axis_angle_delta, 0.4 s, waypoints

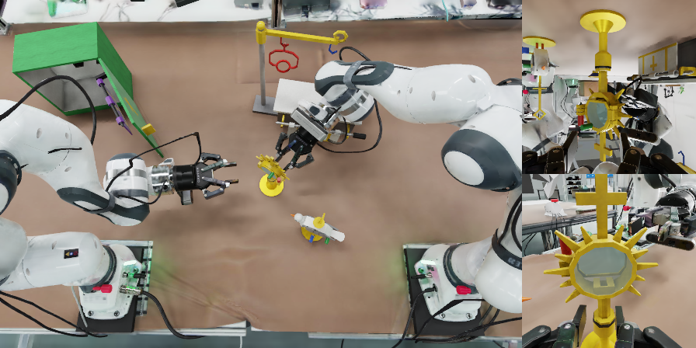R 300 -11 124, -66 66 -35, 70 71 0, 32. L 260 127 184, 14 -98 -11, 99 14 0, 46. Camera -38 26 1051, 32 2 -95, 0 -100 -2

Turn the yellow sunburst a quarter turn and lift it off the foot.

right position: 0.2 -0.2 0.2; rotation: -0.98 0.01 -0.20 0.9; gripper: 3.2
left position: 0.1 -0.3 0.0; rotation: -0.92 0.39 -0.05 0.6; gripper: 4.6
